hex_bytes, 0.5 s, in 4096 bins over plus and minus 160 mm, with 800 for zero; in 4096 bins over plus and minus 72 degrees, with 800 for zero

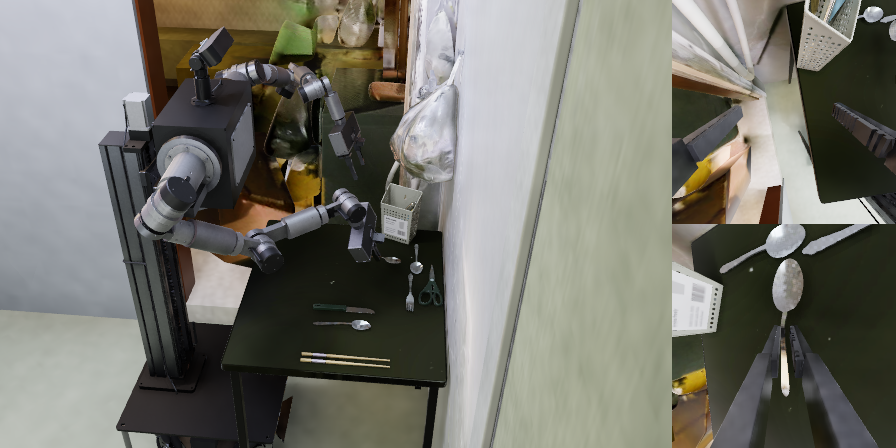R 127 1267 1676, 36 88 30, -15 37 -91, 10. L 75 1128 1973, 34 94 -8, -27 1 -96, 91. Camera 1322, 0 56 83, 100 0 0

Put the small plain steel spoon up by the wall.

9E1A7A78B78C86892BFFF800800800800800800001
